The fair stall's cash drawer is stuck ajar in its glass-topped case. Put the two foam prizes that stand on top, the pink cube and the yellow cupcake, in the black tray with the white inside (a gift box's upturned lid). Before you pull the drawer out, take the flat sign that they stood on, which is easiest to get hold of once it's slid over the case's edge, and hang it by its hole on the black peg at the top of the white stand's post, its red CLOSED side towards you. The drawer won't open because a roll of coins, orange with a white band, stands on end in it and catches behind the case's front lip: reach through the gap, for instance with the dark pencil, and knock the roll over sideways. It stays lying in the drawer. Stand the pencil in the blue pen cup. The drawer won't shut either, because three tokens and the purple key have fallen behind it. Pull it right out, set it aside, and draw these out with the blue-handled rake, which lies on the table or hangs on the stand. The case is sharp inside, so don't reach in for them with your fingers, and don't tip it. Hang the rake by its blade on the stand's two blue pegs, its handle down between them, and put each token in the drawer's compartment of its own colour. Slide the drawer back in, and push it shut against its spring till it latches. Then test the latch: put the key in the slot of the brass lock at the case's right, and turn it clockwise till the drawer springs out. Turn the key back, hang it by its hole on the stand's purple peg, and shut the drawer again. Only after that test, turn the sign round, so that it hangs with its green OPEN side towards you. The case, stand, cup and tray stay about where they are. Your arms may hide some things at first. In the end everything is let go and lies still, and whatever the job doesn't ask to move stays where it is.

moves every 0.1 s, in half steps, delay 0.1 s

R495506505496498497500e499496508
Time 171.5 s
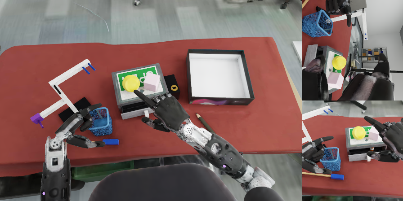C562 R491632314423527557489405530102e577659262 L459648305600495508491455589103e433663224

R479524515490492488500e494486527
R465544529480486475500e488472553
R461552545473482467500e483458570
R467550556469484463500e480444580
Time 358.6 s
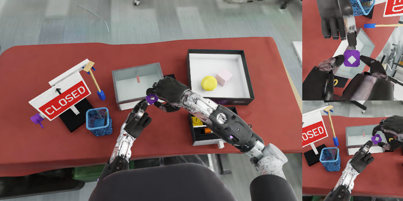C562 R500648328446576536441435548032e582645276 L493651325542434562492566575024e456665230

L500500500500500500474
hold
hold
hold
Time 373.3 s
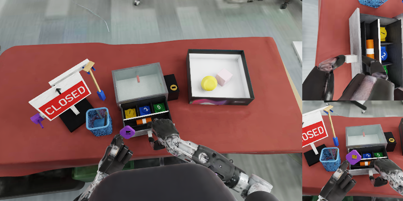C562 R497681308462587530486463592031e577662256 L476638291530424558500561580002e421658208

R502492510
R503492509
R501494506
R501496504
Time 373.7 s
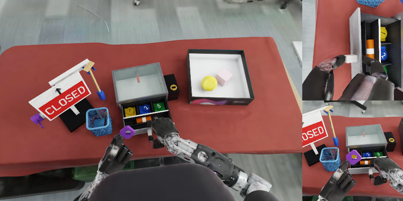C562 R497680309462587531487462591031e576662257 L476638291530424558500561580002e421658208

hold
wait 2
R498500512e495498507
R494504540500500498490e483496522
R487508569e468494538
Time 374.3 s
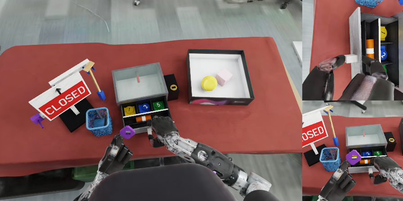C562 R497680312462587532486460591031e575661259 L476638291530424558500561580002e421658208

R484510576496498497490e463490545
R483506568e465488541
R489504545e476492527
R496504516e490496511
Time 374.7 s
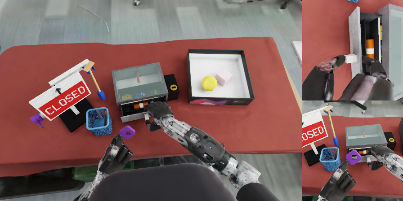C562 R494680326463587532485460591031e569660266 L476638291530424558500561580002e421658208

R498506500
R499506496
R499506496
R499506496
R499506496
R498504498
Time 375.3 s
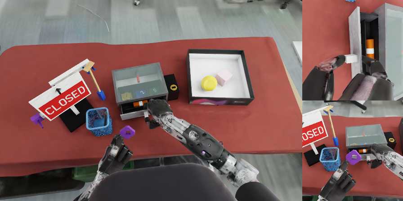C562 R494680327463587532485461591031e568659267 L476638291530424558500561580002e421658208

R500504498
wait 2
R500502498498498500519
R500502498498498500519
R500500500500500500515
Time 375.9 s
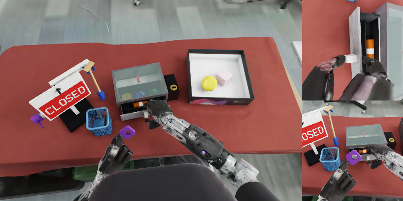C562 R494681327463588530485462591033e568659267 L476638291530424558500561580002e421658208

R500500500500500500506
hold
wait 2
R500492500
R500484500
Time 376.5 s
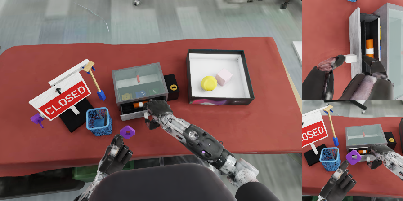C562 R493681327463588530484462591037e568659268 L476638291530424558500561580002e421658208

R500478502
R502478502
R502478502
R502480500
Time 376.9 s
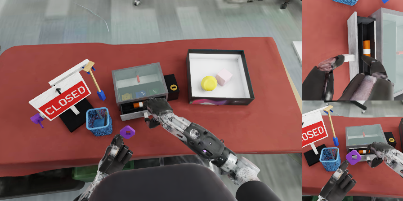C562 R493677327462588530484462591037e568658269 L476638291530424558500561580002e421658208

R500488500
R502496502
hold
hold
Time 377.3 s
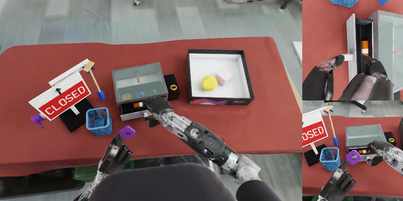C562 R493675327462588530484462591037e570657269 L476638291530424558500561580002e421658208

R509494495517492497500e516502490
R522484473552468492500e552502467
R526478439570448491500e577500449
R516482434552456492500e563496457
R505494464519480497500e527498480
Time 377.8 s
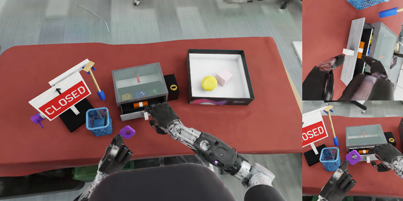C562 R497671319456575550462434565037e578658264 L476638291530424558500561580002e421658208

R502500490
hold
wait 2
R501500504504500501500e500500500
R502500514514496498500e502498502
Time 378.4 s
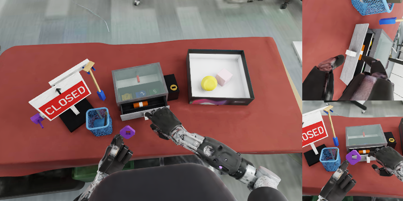C562 R497670317454572551458431559037e581657261 L476638291530424558500561580002e421658208

R502504525527490494500e503494507
R504506529536484491500e504492511
R504510529542476488500e506490511
R502514527545470487500e506488513
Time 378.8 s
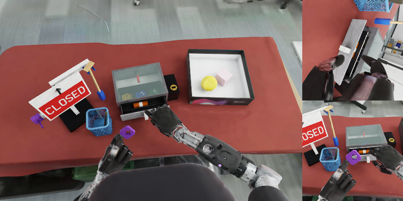C562 R498671321451561562450422538037e582656263 L476638291530424558500561580002e421658208

R503518519543466486500e506486515
R504524511537464485500e508486513
R508530503531462484500e506488513
R510530498524464486500e506488511
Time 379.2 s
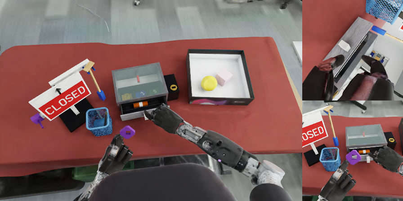C562 R498674324439547564438422498038e583653265 L476638291530424558500561580002e421658208

R513528496518470487500e504490511
R511524496512476490500e503492509
R509516497507486493500e501496504
R504506501503494496500e500498502
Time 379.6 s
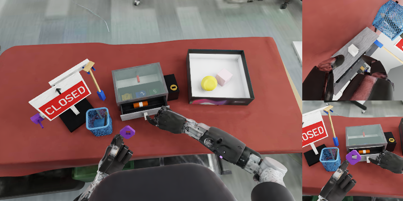C562 R500679323430545555435428475038e584652267 L476638291530424558500561580002e421658208

hold
hold
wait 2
R498502512e493500505
R495502536e479498519
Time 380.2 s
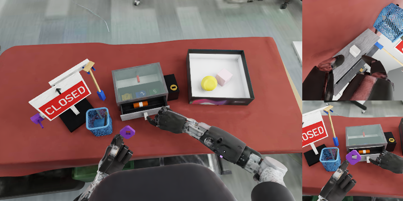C562 R500680324429545554434429474038e584651268 L476638291530424558500561580002e421658208

R489502559e462496535
R485498571e455492542
R484496564e456490538
R489496543e470492526
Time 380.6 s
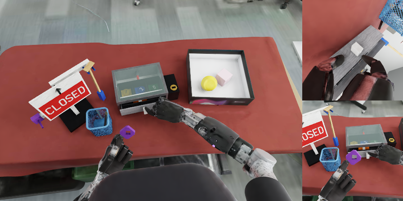C562 R498681335429546554434429474038e577650274 L476638291530424558500561580002e421658208

R493498519e486496510
R497498504
hold
hold
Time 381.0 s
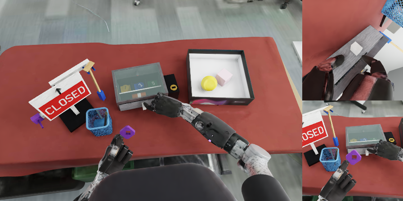C562 R497680338429546554434429474038e574650276 L476638291530424558500561580002e421658208

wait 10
R502490490e511502494
R507476467e534502479
R510474459e538502476
R506488477e520500487
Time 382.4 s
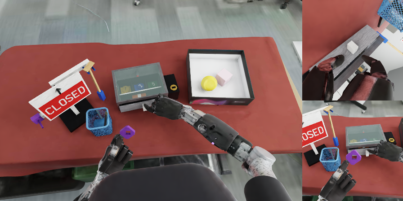C562 R498677334430546554434430474038e577650274 L476638291530424558500561580002e421658208

R501498494
hold
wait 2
L493504503503494505500e500500498
L473512504513480510500e503500492
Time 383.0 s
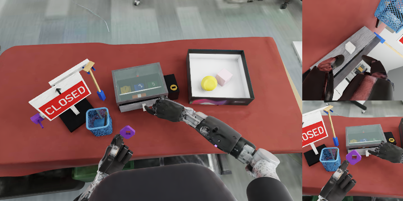C562 R498676333429545554434429474038e579650273 L476638291530424558499560580002e421658208

L449522502523462520500e505500481
L436530494532454529500e506498475
L436536482537454534500e507498471
L444538471537456538500e509498469
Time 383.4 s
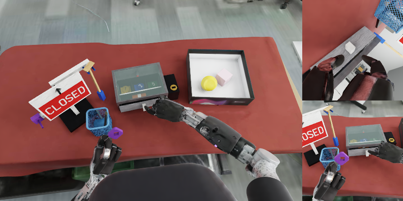C562 R498676333429545554434429474038e579650273 L465642290529418549467539586002e421658205

L458536467533464537500e509498471
L472532469525476532500e508498477
L483522479515486521500e504498486
L493510491505494507500e503500494
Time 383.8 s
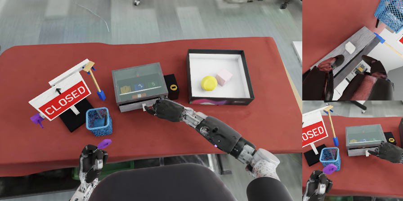C562 R498676333429545554434429474038e579650273 L458648284540416537442509581002e423657200

hold
hold
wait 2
R487478494495496503500e497498504
R453424477488486512500e490494513
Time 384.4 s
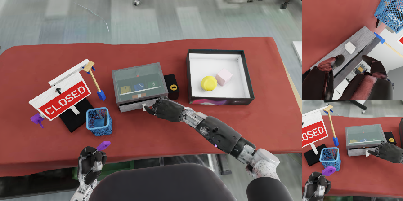C562 R498676332429546554435429474038e579650273 L457649283541416537441507580002e423657199

R425360450483470520500e480490523
R419330423484454522500e476486527
R440344414491452519500e478486525
R467396436498468510500e485490516
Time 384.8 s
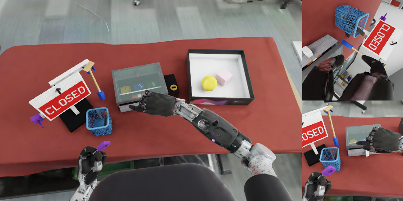C562 R484649320414542528451418470038e576648277 L457649283541416537441507580002e423657199

R488456474501488504500e493496507
R497488495
hold
hold
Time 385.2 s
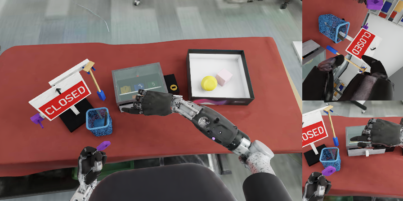C562 R482640314410539520456417466038e575647279 L457649283541416537441507580002e423657199

hold
hold
R484510469490490500500e487514492
R451526397465468501500e458546473
R435528346453450505500e436566454
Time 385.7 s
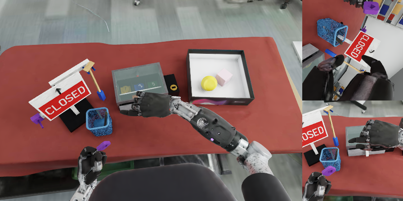C562 R479641308409540511459414469038e572649277 L457649283541416537441507580002e423657199

R451512371465458507500e446552457
R480502444485482504500e475522478
R496500487
hold
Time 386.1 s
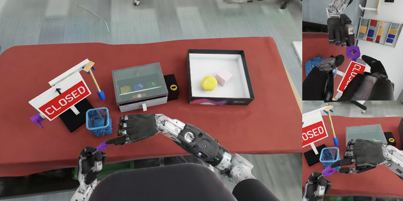C562 R471644289409537482467408478038e564658271 L457649283541416537441507580002e423657199

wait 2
R486506496e490502500
R461516490e469504501
R453520487502500498500e463504502
R475510492e480502501
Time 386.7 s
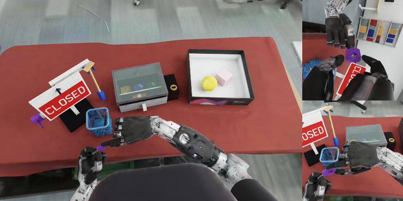C562 R466646287409537483467408478038e561658271 L457649283541416537441507580002e423657199

R494502499
hold
hold
hold
R500500500500500500460
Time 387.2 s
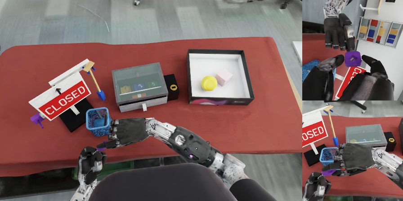C562 R464646287409537483467408477038e559659271 L457649283541416537441507580002e423657199

R500500500500500500460
R500500500500500500471
R500500500500500500471
R500500500500500500471
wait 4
L500500502500500500532
L500500502500500500532
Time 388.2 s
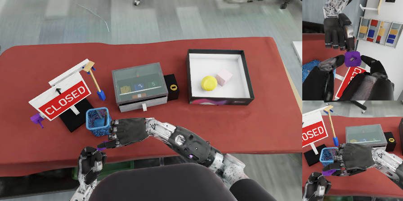C562 R464646287409537483467408477034e559659271 L457649283541416537441506580006e423657199

L500500500500500500518
L500500500500500500505
hold
hold
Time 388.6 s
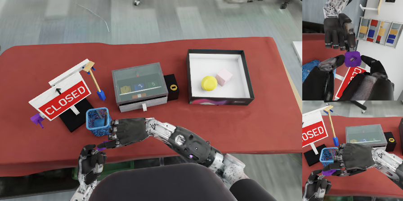C562 R464646287409537483467408477034e559659271 L457649283541416537441507580026e423657199

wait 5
L493514495e496498499
L480540483e495496495
L479546481e493494495
L490526488e497496495
L499506496
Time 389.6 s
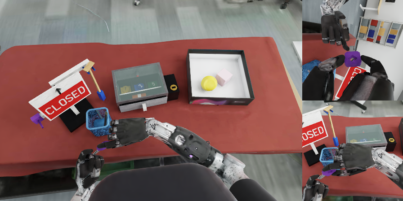C562 R464646287409537483467408477034e559658271 L454655281540416537440506580026e422657198

hold
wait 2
R503512505503498494490e505492509
R513538520507494479490e517470533
R533568550515492458490e533440562
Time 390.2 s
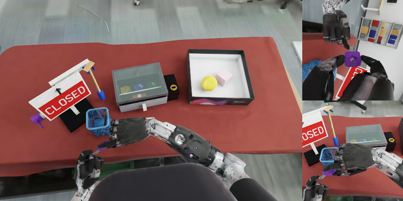C562 R465648288411541482464410475033e560656273 L454656281541416537441507580026e422656198

R563584591521498443490e545408578
R598574637526508435490e553384579
R633542672528520434490e552368567
R653498687529530442490e552366546
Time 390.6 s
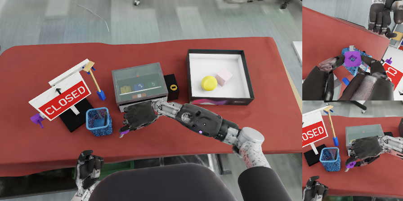C562 R481663310435576493430437465033e569637287 L454656281541416537441507580026e422656198

R657462676527536454490e547378525
R637444636523534469490e537404510
R589456580515522482490e524440502
R534482529505508493490e508478499
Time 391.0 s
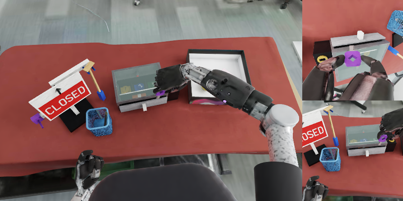C562 R510657342462590519409467476033e578615293 L454656280541416537441507580026e422656198

R506498503
hold
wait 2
R519510519504502488490e491492505
R558522559515506466490e478474513
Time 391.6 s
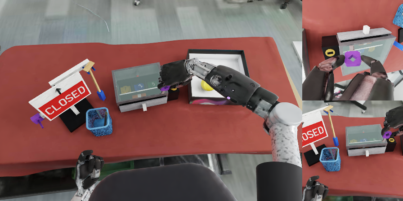C562 R513656344466591522407471477033e578612293 L454656280541416537441507580026e422656198

R568516569518508462490e474468512
R535504536509504481490e487482506
R507500507
hold
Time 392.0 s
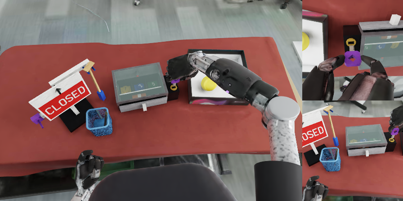C562 R523658354484594531403490479033e575608295 L454656280541416537441507580026e422656198

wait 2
R500512502502500498490e498504502
R500534502505502495490e494514501
R498540500503502492490e492518501
R500522498e496510501
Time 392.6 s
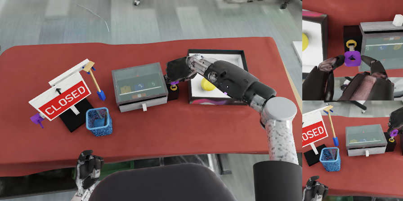C562 R522662354486593533402493479033e574609295 L454656280541416537441507580026e422656198

R502506500
hold
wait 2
R502508500e500504500
R500520500e496508499
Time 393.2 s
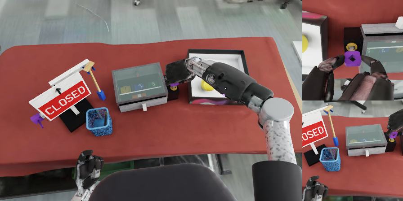C562 R522664354487594533402494479033e573611295 L454656280541416537441507580026e422656198

R500524500e494510501
R500514500e498506500
hold
hold
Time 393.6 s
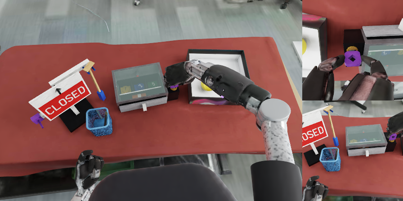C562 R522667354487594533402494480033e573612295 L454656280541416537441507580026e422656198

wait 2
R500500500500516500490
R500500500500532500490
R500498500502536502490
R500498500502536502490
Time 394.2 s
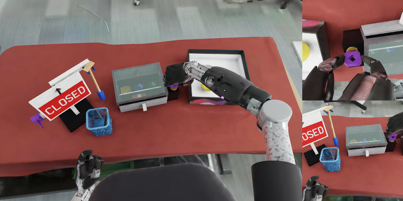C562 R522668354493594534400494495033e574613294 L454656280541416537441507580026e422656198

R500498500500536500490
R498498500500536500490
R498498500500536500490
R500496500500536500490
